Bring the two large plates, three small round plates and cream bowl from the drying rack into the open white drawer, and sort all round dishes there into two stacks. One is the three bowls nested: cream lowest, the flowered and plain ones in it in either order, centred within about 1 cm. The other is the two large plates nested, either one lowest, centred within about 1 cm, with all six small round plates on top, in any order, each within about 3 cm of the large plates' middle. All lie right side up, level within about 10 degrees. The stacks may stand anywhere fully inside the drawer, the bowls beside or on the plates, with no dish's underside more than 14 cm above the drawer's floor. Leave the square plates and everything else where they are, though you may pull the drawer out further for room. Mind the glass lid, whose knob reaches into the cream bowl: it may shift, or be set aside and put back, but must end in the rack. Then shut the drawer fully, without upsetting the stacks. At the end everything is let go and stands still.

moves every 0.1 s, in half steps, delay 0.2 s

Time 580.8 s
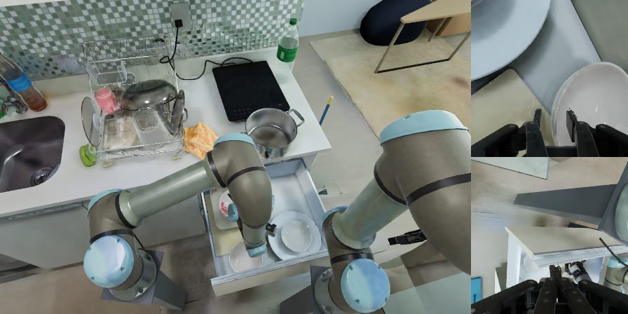C557 R636729314446584503419450468000 L526830335485592462463460416035

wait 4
L502480508
L506460517
L513440532500508500500
L516438539501516502500
L518442547501530502500
L517448550499538503500
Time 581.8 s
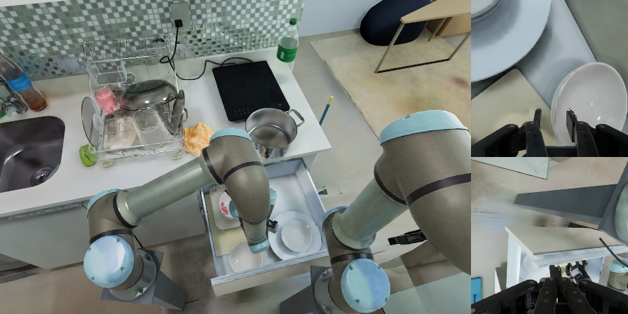C557 R636729314446584503419450468000 L527824339484591463461459417035

L517454551499544503500
L517454551497544504500
L518454553499544503500
L518452553497544504500
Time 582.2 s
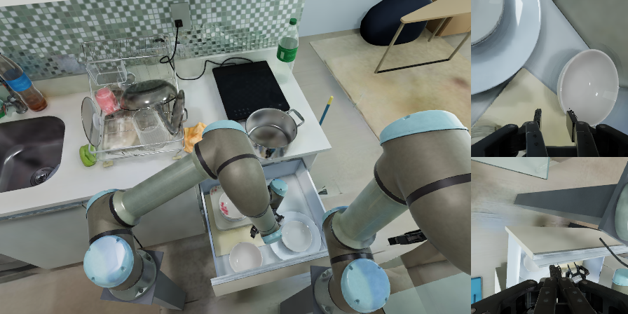C557 R636729314446584503419450468000 L529815347473591467444458429035

L518452553499544503500
L517452551499544503500
L517454551499544503500
L519454551499544503500
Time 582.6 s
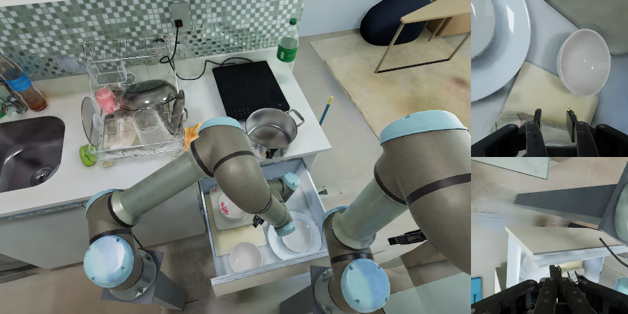C557 R636729314446584503419450468000 L532807357463589475427455448035

L520454552497544504500
L519452551497544504500
L520452552497544504500
L517452551499544503500
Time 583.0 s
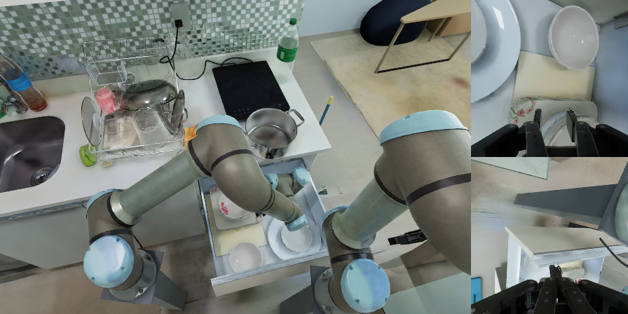C557 R636729314446584503419450468000 L535799366455588485417453470035

L517454551499542503500
L518454549499542503500
L517462541499534503500
L513470533499528503500
